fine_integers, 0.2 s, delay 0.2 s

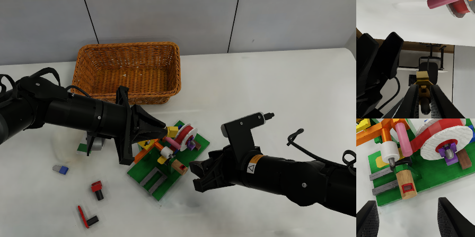R 219 -58 143, 47 55 -69, 48 -81 -32, 47. L 266 31 205, 1 -84 -54, 99 8 -10, 9. Camera -1 15 684, 52 -4 -85, -9 -100 0
21873,-5781,14346,-24624,-5039,-8438,4735,26628,3084,20462,15240,17377,-9354,934

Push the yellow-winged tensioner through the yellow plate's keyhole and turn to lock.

22812,-5301,14847,-24454,-1233,-5634,4790,29709,3130,24020,11200,18776,-11631,0
